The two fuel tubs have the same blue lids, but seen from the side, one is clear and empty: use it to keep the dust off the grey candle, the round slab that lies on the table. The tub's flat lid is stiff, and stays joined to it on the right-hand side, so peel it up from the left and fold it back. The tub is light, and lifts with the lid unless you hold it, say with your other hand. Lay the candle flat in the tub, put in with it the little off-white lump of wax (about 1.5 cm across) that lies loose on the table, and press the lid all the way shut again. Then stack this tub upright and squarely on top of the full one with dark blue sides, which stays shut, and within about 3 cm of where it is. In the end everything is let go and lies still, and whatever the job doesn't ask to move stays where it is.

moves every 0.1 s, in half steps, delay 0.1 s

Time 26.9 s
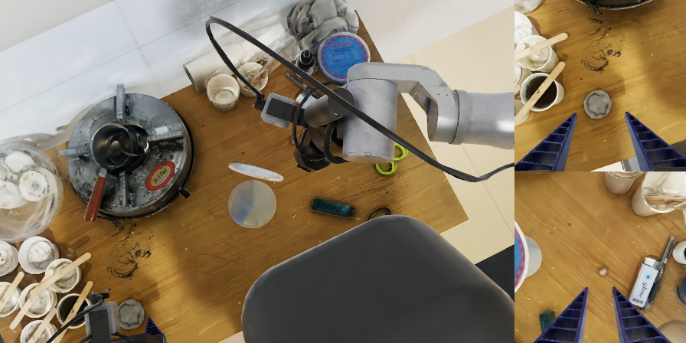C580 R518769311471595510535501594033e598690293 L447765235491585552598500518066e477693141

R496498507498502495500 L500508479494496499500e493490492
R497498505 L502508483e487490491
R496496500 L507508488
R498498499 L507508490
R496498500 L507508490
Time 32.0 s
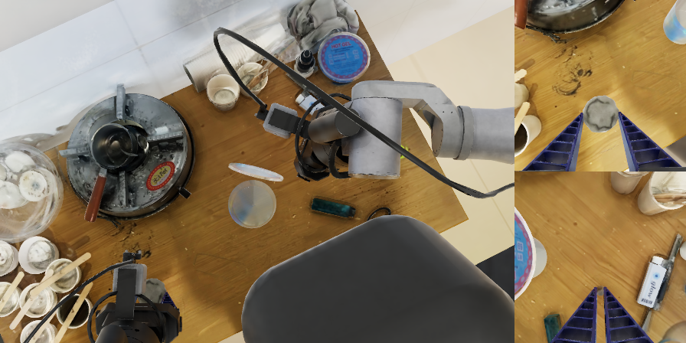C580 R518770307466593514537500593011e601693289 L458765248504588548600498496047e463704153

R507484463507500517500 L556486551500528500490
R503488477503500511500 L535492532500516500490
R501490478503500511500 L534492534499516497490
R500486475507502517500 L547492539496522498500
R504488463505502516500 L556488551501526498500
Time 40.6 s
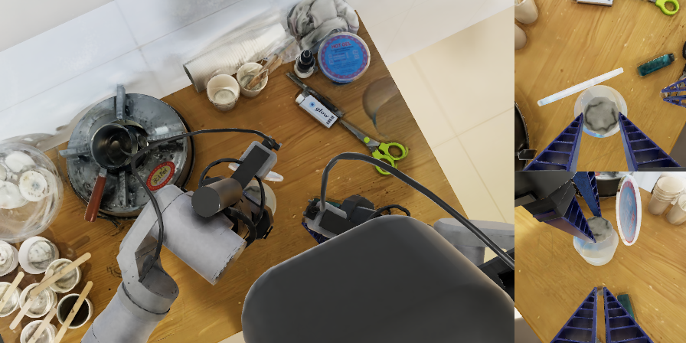C580 R518762276434570528539500592011e625692249 L498761284528591529582493443046e445712214

Le492496502
hold
hold
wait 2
L498514499
L498526499
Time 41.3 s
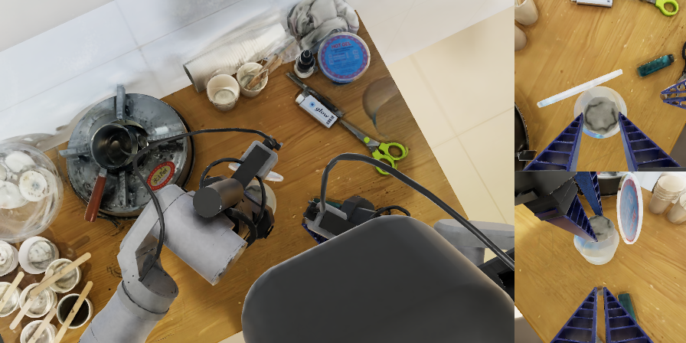C580 R518762276434570528539500592011e625692248 L498761285528591530582493443046e444711214

L497532494
L497526494
L497522496
L498514499
L499512497
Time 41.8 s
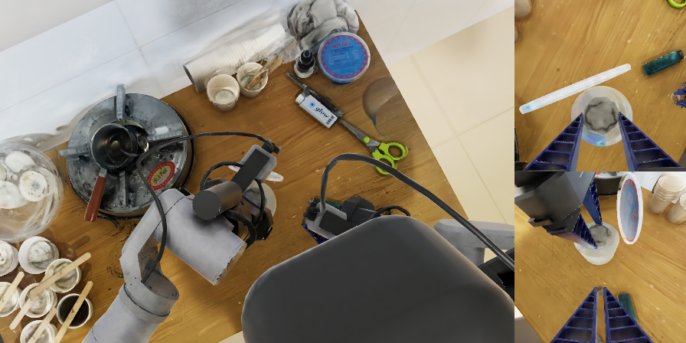C580 R518762276434570528539500592011e625692248 L498767284528591530582493443046e444712212

L499512497
L499514497
L499514497
L499514497
L499508497500500500514
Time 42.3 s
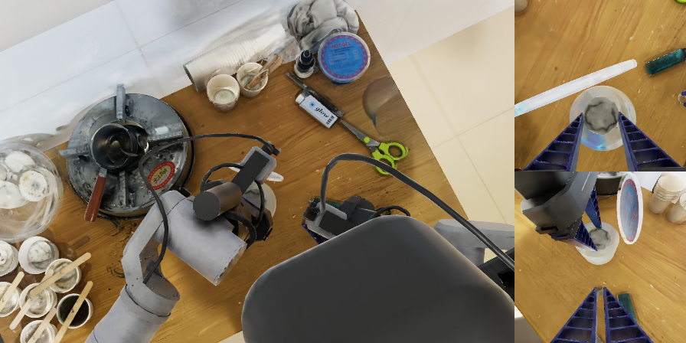C580 R518762276434570528539500592011e625692248 L498770284528591530582493443046e445712212

L498504499500500500506
hold
hold
hold
hold
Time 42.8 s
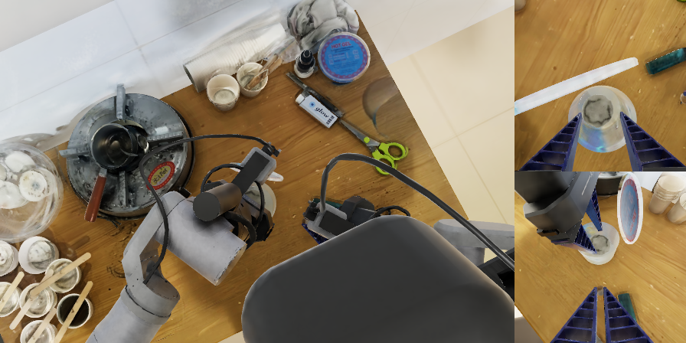C580 R518762276434570528539500592011e625692248 L498770284528591530582493443052e444712211

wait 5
L497470496
L493440492
L496440500
L483446493507504499482
L468446480510508499482
L473460483508506498489
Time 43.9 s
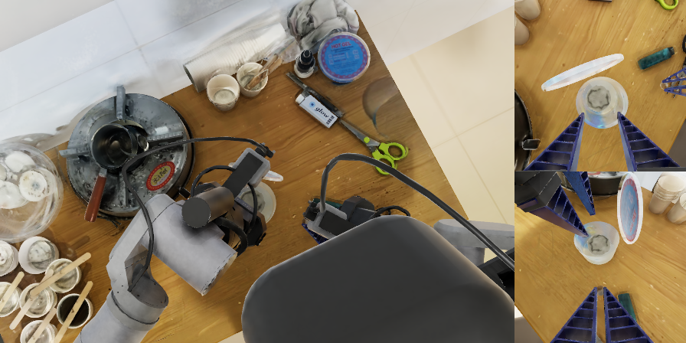C580 R518762276434570528539500592011e624693249 L494759282529591531581494441040e440710211

R471500507 L475462484507504499481
R442500514498500499500 L470456479507506499482e454476475
R439494517 L471460482507506499490e453474477
R443502517 L468456483510508499482
R447510514 L468452478510508499483
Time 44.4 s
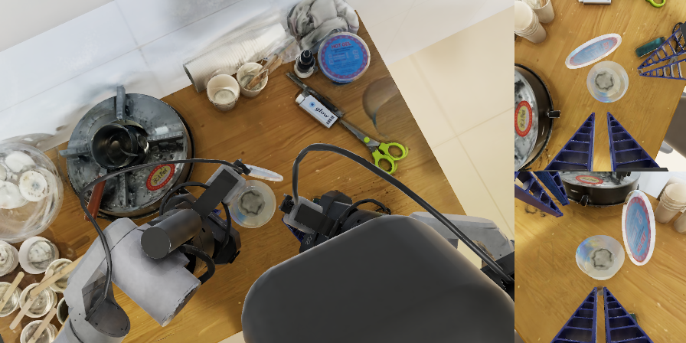C580 R510762278435571527539500592011e618700251 L487751277531589534578497438018e431706205

R457510513500498500500 L471460482509504500494
R469516511 L489478492505502498500
R475522512 L499492497
R479522509
R488512505
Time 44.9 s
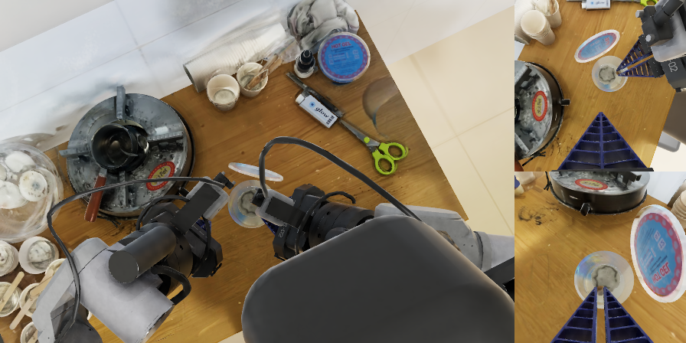C580 R500767281435571527538500592011e608707254 L481744274533587538576500435000e425702199

R489508503
R488510505 Le491492504
R488510505 Le491492504
R489508503
R489506503
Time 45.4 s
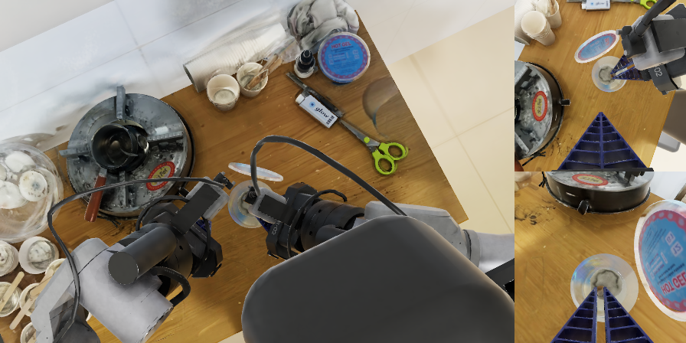C580 R497770282435571527538500592011e605709254 L481743273533587538576500435000e425701199

R491506504
R491508504
R494506503
R497502501500500500511
R498500499500500500511
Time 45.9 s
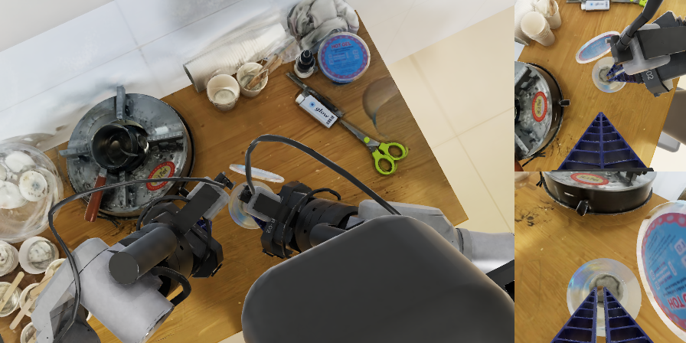C580 R495772283435571527538500592012e604710254 L482743273533587538576500435000e425701199

R500500500500500500508
hold
hold
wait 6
R518480492503500504500
R538458484504500509500
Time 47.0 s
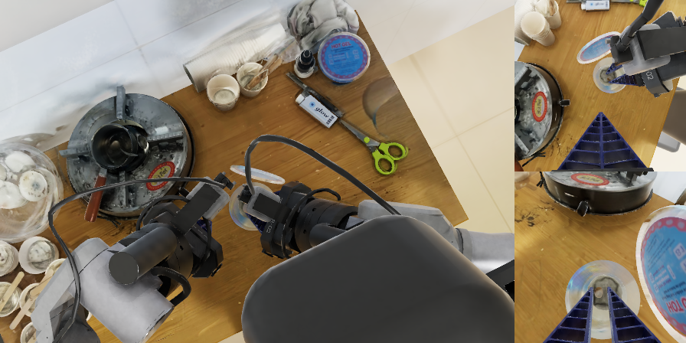C580 R496771282434570527538500592021e605709254 L482743273533587538576500435000e424701199

R544444478504500514500
R527462487503502511500
R518484492504496514524
R520492497506490519524
R528504499505488516535 L515498526496496503500
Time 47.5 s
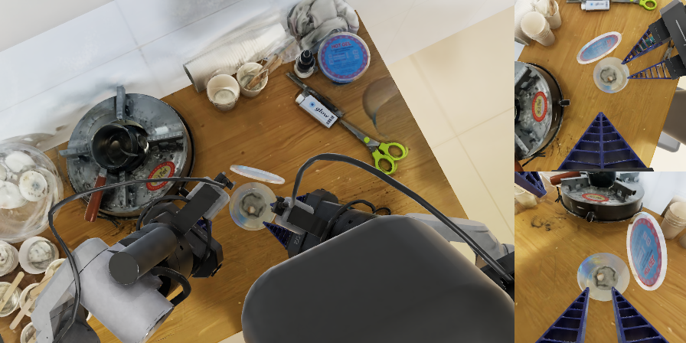C580 R504763279426561528536501593037e617701249 L482743273533586538576500435000e425701200

R524506502505488516523 L529498552495492504500
R517506502505492512513 L525496550498494504500
R512510502503492511524 L524498547495492504500e517492573
R508508502505490516522 L529498556493490505500e521486587
R509510505505492512513 L523498549497494505500
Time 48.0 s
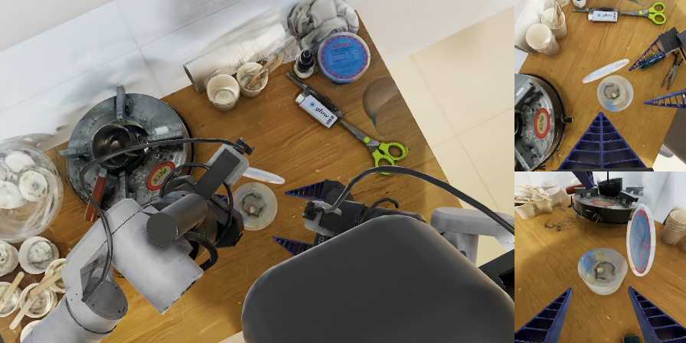C580 R508764278416549522526501596080e623694250 L488742284529589536580499440000e430702216

R501520507505492516510 L522500548495492504500
R488524509506490526509 L527500555493490505500
R490526510505494521505 L525496550495492504500e522472564
R479526514503496515506 L517514536498494504500e508476543
R467522514506496515505 L512526532498496504500
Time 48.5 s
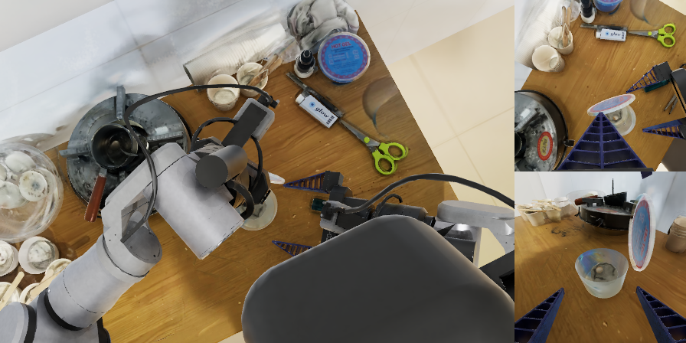C580 R507769280407533518519502598096e620698251 L495742297523591535584499445000e437699232

R467520510505496512500 L512526525
R473514504502498505500 L508520515
R475508505 L502520508
R478502504 L503518506e497494505
R480502503 L503516504e495494504
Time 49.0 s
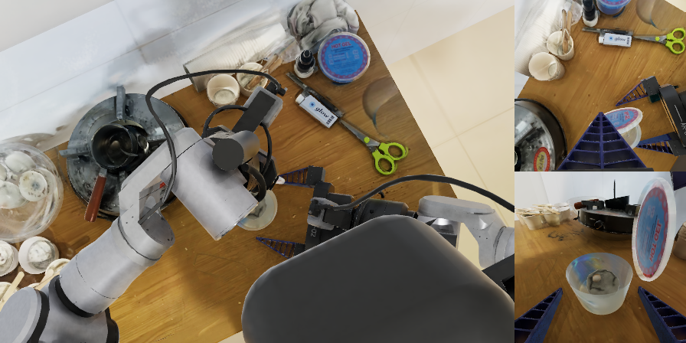C580 R500773282405527517517500598100e612704252 L498747302522591535584500446000e440698235

R484502500 L498512504
R486502501 L498512504
R486502501 L500512504
R486500501 L501512503
R487500500 L501510503
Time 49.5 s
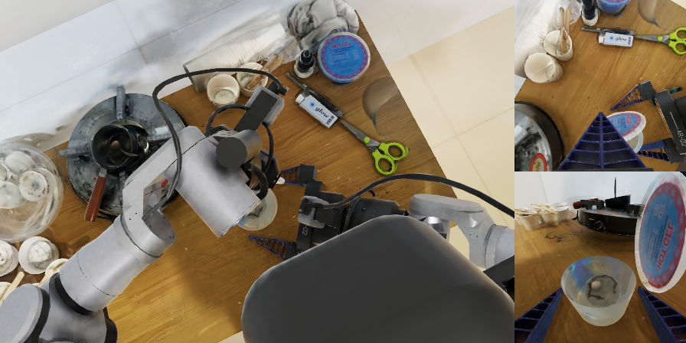C580 R497774283405527517517500598100e610706253 L498749303522591535584500446000e439697236

R491500500499498502462 L499508502
R496500500499498502462 L500506500
R497498501500500500475 L500504500
R498498499500500500488
R498498499500500500488
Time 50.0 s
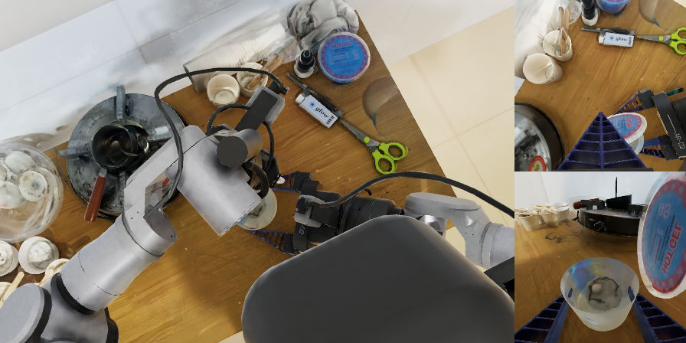C580 R496774283405527516517501599074e609706254 L498750303522591535584500446000e440697236

R498498499500500500488
hold
hold
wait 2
L496500478
L493498458
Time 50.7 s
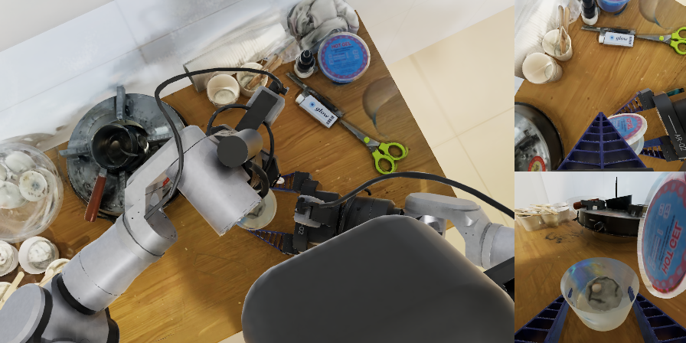C580 R495774283405527516517501599074e609706254 L498751303522591534585500447000e440697236

L490500442504500497500
L490506435506500497500
R500498504 L492522432512502491500
R500498504 L495530434518502487500
L499540436522502485500
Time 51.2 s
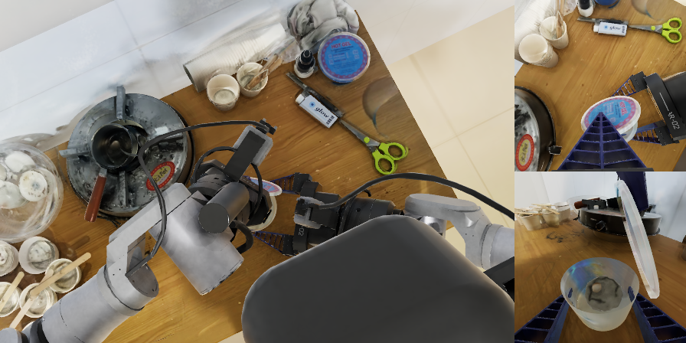C580 R495774282405527516517501599074e609706254 L496751292525587542585501447000e432701222

L504540446524502481500
L505530462511500488500
L505528471510500490500
L506528481518500487500
L499536472516500488500
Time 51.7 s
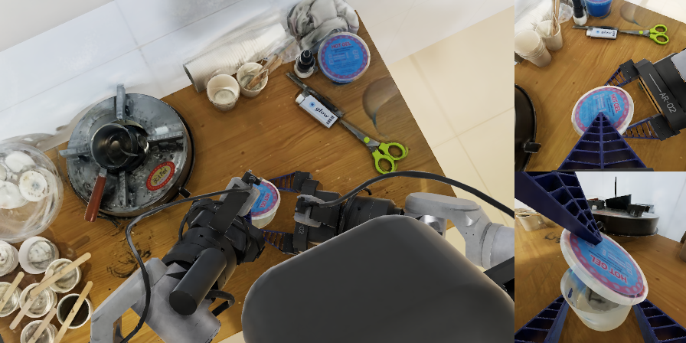C580 R496774283405527516517501599074e609706254 L496757283537571560585501447000e427704196

L499530477506500494500
L498530478
L499526486
L499526486
L499520488
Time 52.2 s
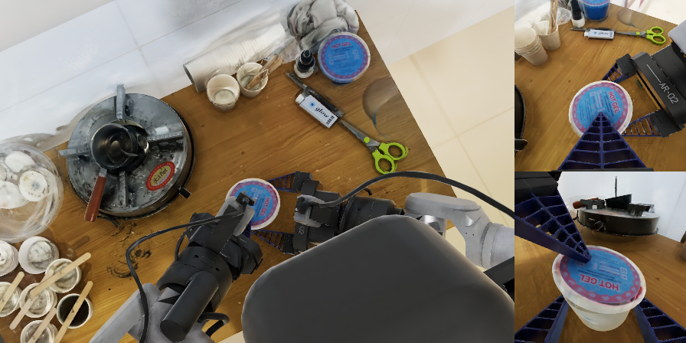C580 R496774283405527516517501599074e609706254 L497762281540566564585501447000e428704187

L499520488
L499520488
L499522488
L499522488
L499518490
